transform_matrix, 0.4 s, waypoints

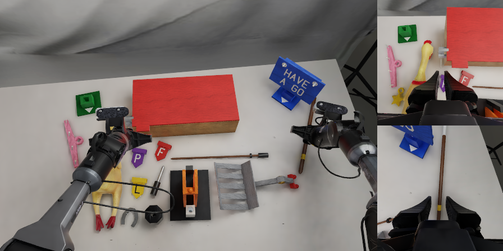R 406 -375 84, 32 -12 -94, -37 -93 -1, 30. L 445 183 122, 53 -2 -85, -2 -100 1, 12. Camera 94 30 899, 43 -4 -90, -9 -100 0
right matrix: 0.871 -0.370 0.324 0.406 -0.351 -0.929 -0.118 -0.375 0.345 -0.011 -0.939 0.084; gripper: 0.030
left matrix: 0.849 -0.019 0.528 0.445 -0.013 -1.000 -0.016 0.183 0.528 0.006 -0.849 0.122; gripper: 0.012

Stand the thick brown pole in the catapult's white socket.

right matrix: 0.848 -0.404 0.343 0.402 -0.372 -0.915 -0.158 -0.376 0.378 0.006 -0.926 0.070; gripper: 0.032
left matrix: 0.844 -0.019 0.537 0.448 -0.016 -1.000 -0.011 0.182 0.537 0.001 -0.844 0.119
